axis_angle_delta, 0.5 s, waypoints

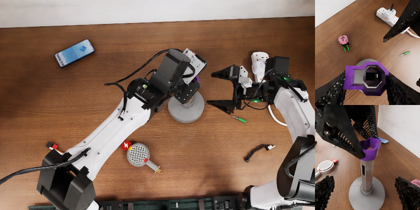R 346 -151 203, 25 93 -25, 97 -26 0, 88. L 369 -78 219, 47 -52 -71, -74 -68 0, 55. Camera 33 24 906, 35 0 -94, -4 -100 -1

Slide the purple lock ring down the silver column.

right position: 0.0 0.0 0.0; gripper: 8.8
left position: 0.1 -0.2 -0.8; rotation: 0.44 0.90 0.00 1.0; gripper: 4.2
